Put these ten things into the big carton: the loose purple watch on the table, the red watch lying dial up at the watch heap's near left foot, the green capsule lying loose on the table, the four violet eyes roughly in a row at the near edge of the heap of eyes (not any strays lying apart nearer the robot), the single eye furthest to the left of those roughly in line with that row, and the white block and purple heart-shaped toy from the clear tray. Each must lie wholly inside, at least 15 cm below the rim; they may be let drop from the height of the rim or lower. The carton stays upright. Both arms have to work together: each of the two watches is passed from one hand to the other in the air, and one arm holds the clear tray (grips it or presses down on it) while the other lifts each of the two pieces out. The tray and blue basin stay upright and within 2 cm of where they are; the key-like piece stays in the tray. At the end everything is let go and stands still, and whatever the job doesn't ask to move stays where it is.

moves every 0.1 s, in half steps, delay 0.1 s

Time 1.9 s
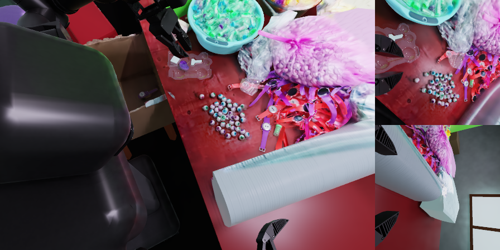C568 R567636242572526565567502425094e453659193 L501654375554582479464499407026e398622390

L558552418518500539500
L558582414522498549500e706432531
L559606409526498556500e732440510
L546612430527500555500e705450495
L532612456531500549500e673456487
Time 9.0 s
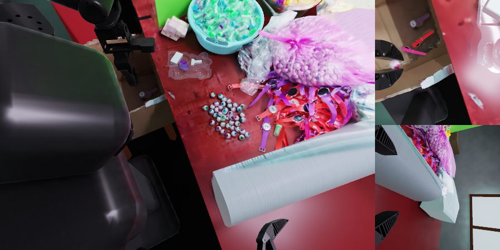C568 R567636242572526565567502425094e453659193 L443702373511597480497480402014e377588385

L420596493503500507490e514494508
L431572493502500508490
L468536499501500503514
L486514500499500502513
L497504501500500500511
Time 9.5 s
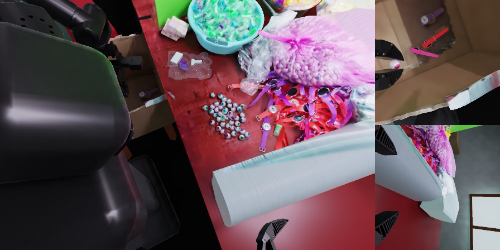C568 R567636242572526565567502425094e453659193 L431716372509598481497481402021e378588386

L497502501502500501505
hold
hold
hold
hold
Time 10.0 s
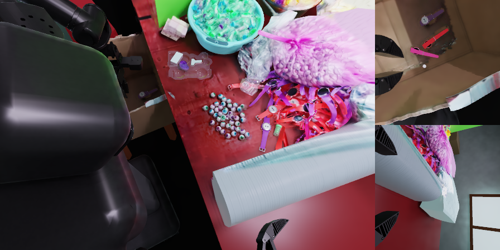C568 R567636242572526565567502425094e453659193 L431717372508598482498482402026e378588386

hold
L516480501498498499500
L531460500
L557426503497496498500
L573402503494496499500
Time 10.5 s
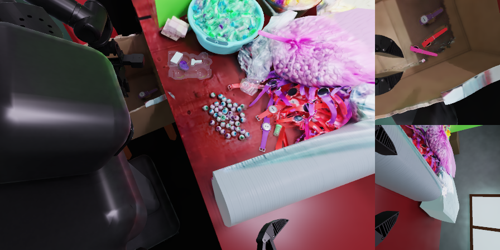C568 R567636242572526565567502425094e453659193 L435709371507597478500478402026e379587386

L589386508496496495500
L592384507496494495500
L597390499494496494500
L604398496494494494500e553510533
L612416478499482494500e561514535
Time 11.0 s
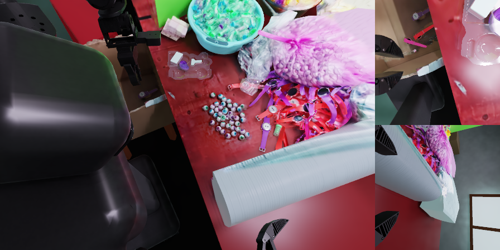C568 R567636242572526565567502425094e453659193 L457681369510595472505471404026e384589389

L615434463502470497500
L615460444502462497500
L614480434504458498500
L607494418503458499500
L606496413503460499500
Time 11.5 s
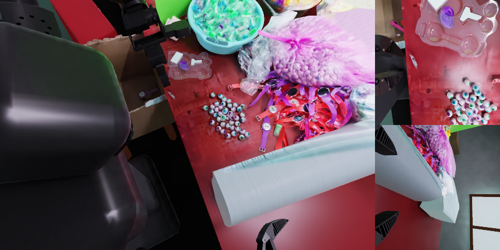C568 R567636242572526565567502425094e453659193 L487672355521596481537475411026e402599396

L604500412503462499500
L605502410502462497500
L603512413501472498500e630604477
L599520413500486500500e632596462
L579522436497492501500
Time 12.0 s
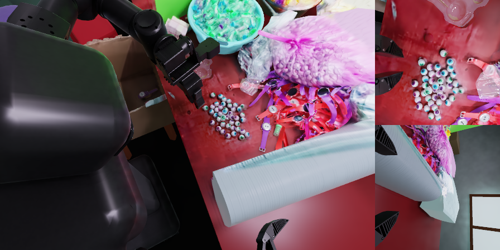C568 R567636242572526565567502425094e453659193 L511673337526596491559477423026e426616396

L557520458
L530512486
L509506496e512492500
L501502506e501488506
L501500506
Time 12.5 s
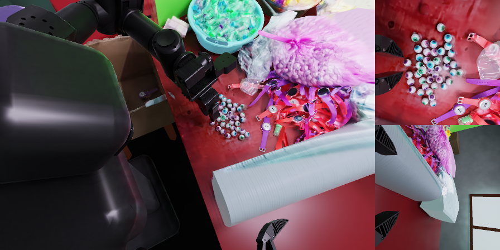C568 R567636242572526565567502425094e453659193 L521676329526596490561476424026e440624391

hold
hold
L504526500
L510552499501500498500
L509560494
L505554491
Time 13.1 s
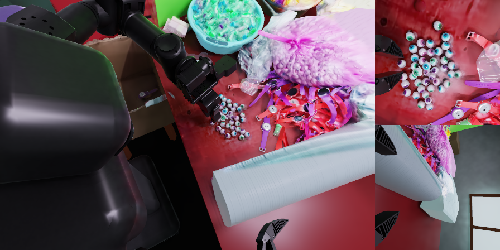C568 R567636242572526565567502425094e453659193 L523683329527596491561476425026e440625390

L504538493e513498498
L501528494e512490500
L504512500502500501474
L502506501502500501474
L502500501500500500482
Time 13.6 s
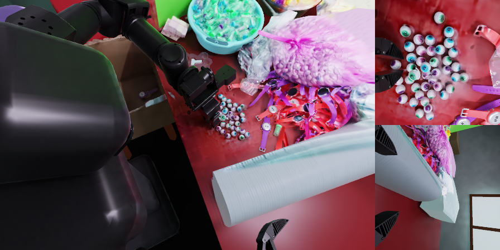C568 R567636242572526565567502425094e453659193 L524689328526596491561476424016e442625389

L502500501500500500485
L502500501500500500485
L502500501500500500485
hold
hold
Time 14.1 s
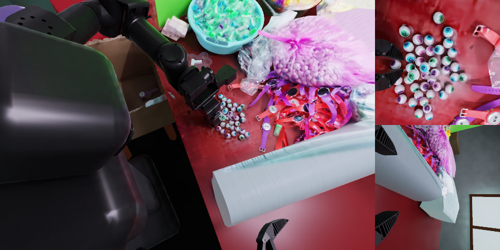C568 R567636242572526565567502425094e453659193 L524689328526596491561476425016e441624390

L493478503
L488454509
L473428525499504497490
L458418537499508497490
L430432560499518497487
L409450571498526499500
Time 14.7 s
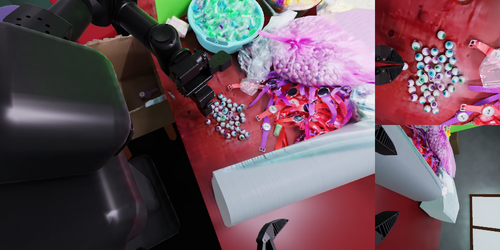C568 R567636242572526565567502425094e453659193 L513674334525596487555475420000e431616395

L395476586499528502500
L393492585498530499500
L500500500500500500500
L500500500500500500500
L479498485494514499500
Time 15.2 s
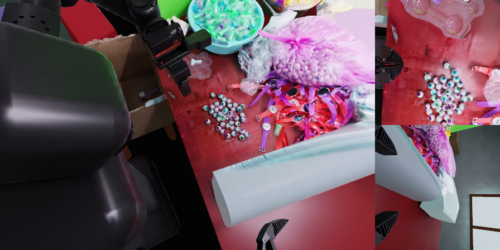C568 R567636242572526565567502425094e453659193 L500672345523596483543474414000e413605398

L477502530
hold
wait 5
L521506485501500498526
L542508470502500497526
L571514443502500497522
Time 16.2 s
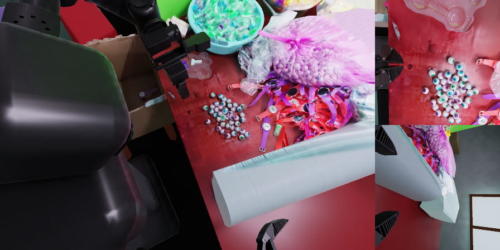C568 R567636242572526565567502425094e453659193 L501672343524595482540474412017e417607398

L589520433505500496509
L578516435504502498500
L559512454504500498500
L533506481
L510504492
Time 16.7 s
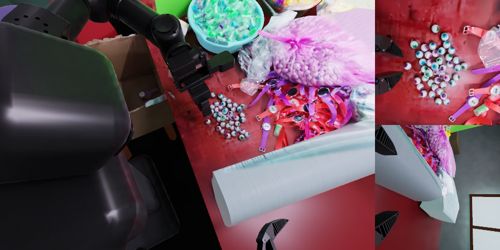C568 R567636242572526565567502425094e453659193 L517675331526595486539476411025e435616395

hold
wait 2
L506526494
L511552490
L507560485
L505554489
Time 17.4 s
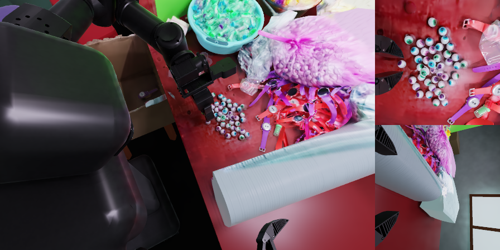C568 R567636242572526565567502425094e453659193 L519681330527595486539476411025e437619393

L504538490
L501528494
L500514496499500502475
L499508497499500502475
L499502497499500502482
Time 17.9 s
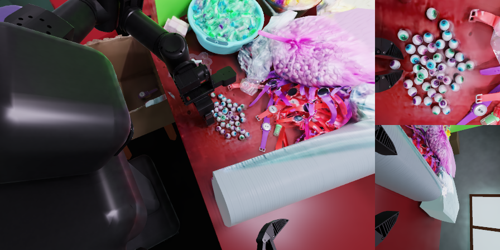C568 R567636242572526565567502425094e453659193 L520688329526595486540476411016e439622392

L499502497499500502485
L497502498500500500485
L497502498500500500485
hold
hold
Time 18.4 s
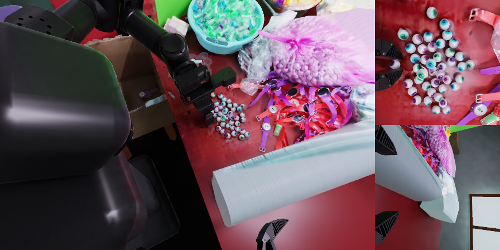C568 R567636242572526565567502425094e453659193 L520688328526595486540476411016e438621392

hold
L494476506
L489450510
L474420531499506497490
L455408545499510497490
L427430572499518497490
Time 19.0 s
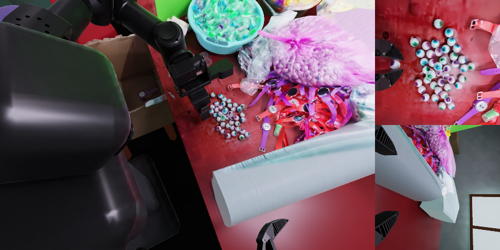C568 R567636242572526565567502425094e453659193 L514679332524596484538476411016e433616394

L403456584499528497490
L389482596500530500490
L390492594500532500490
L388500598500530500490
L388500598500530500490
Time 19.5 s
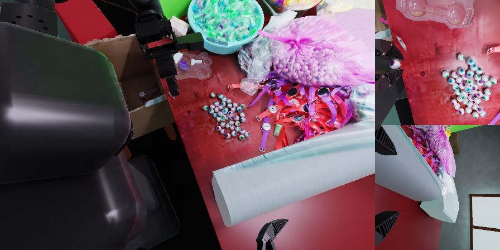C568 R567636242572526565567502425094e453659193 L487672351518595475513473405016e407600398

L385516591502532501490
L385530584502532501490
L383558559503522502490
L374584547507510504490e422438454
L380610520507504507490e448448466
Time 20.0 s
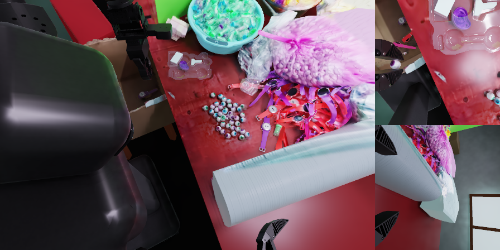C568 R567636242572526565567502425094e453659193 L458684373513596475491476403016e386588391

L391622498506502509490
L406620489503500507490
L407618494503500507490
L427594497504500505490
L445570494
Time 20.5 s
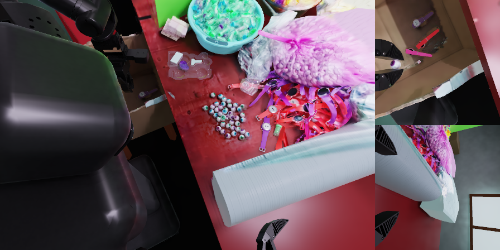C568 R567636242572526565567502425094e453659193 L437710373509598480491481402016e381584387

L475534499502500501514
L491512499502500501511
L504500500500500500509
L506500499
L504500500
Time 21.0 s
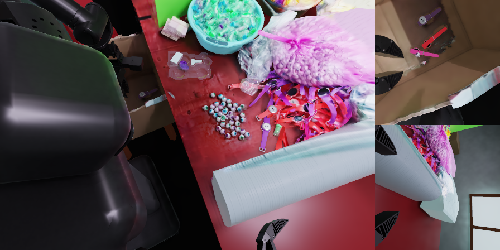C568 R567636242572526565567502425094e453659193 L431717372507598480492481402025e382586388

L505500503
L505500503
L505500503
hold
hold
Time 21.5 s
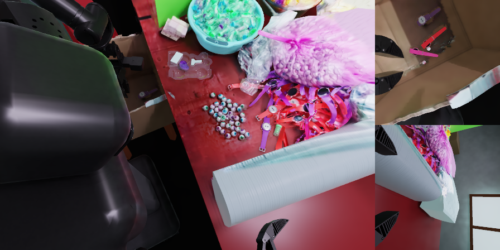C568 R567636242572526565567502425094e453659193 L432717373507598480491481402025e381585388

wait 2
L514478500499506497500
L532456498500514496500
L557420500499524490500
L574396499498532487500
L585382503500534486500
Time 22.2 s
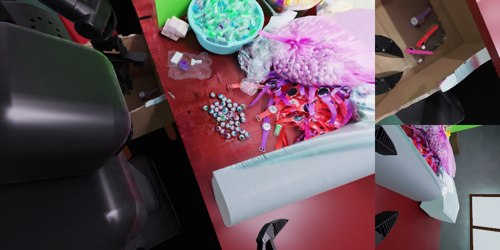C568 R567636242572526565567502425094e453659193 L440703372508597477475480405025e381583387

L590380499498536485500
L595388491499538483500
L601396478501538484500e527502517
L611420454513536480500e549528535
L614440437526530476500
